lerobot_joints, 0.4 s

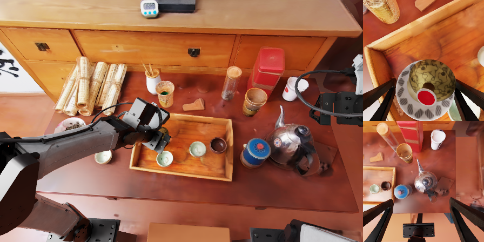R joints -12 76 98 -85 -6 -10, 268 -349 312, 47 0 -88, -1 -100 -1, 98. L joints -31 92 51 -20 0 1, 320 116 60, 42 -25 -87, -53 -85 -1, 95. Camera -17 -1 709, 53 4 -85, 5 -100 -1
{"right_j1.pos": -12.1, "right_j2.pos": 75.9, "right_j3.pos": 97.7, "right_j4.pos": -84.6, "right_j5.pos": -5.8, "right_j6.pos": -10.1, "right_grip.pos": 100, "left_j1.pos": -31.4, "left_j2.pos": 92.3, "left_j3.pos": 51.5, "left_j4.pos": -19.6, "left_j5.pos": -0.2, "left_j6.pos": 0.6, "left_grip.pos": 97}

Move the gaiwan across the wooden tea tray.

{"right_j1.pos": -12.1, "right_j2.pos": 75.9, "right_j3.pos": 97.7, "right_j4.pos": -84.6, "right_j5.pos": -5.8, "right_j6.pos": -10.1, "right_grip.pos": 100, "left_j1.pos": -31.4, "left_j2.pos": 92.0, "left_j3.pos": 50.9, "left_j4.pos": -19.3, "left_j5.pos": 0.1, "left_j6.pos": 0.4, "left_grip.pos": 87}
